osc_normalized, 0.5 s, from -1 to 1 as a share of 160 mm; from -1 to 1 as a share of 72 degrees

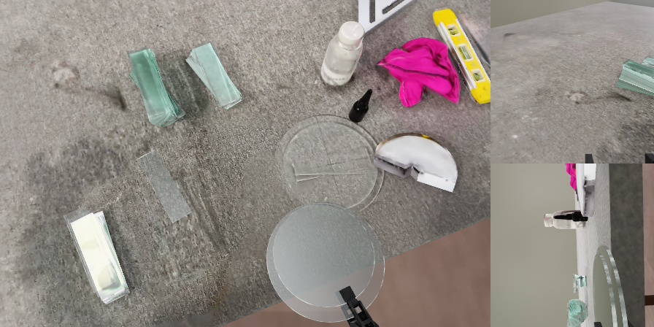R 184 -174 6, 90 43 1, 1 0 -100, 25. L 335 413 133, 75 -31 -58, -39 -92 -1, 62. Camera 148 -2 705, 36 -1 -93, 0 -100 1

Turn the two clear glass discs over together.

[0.007, 0.003, -0.002, 0.000, 0.005, 0.001, 1.00, 0.000, 0.000, 0.000, 0.000, 0.000, 0.000, -1.00]
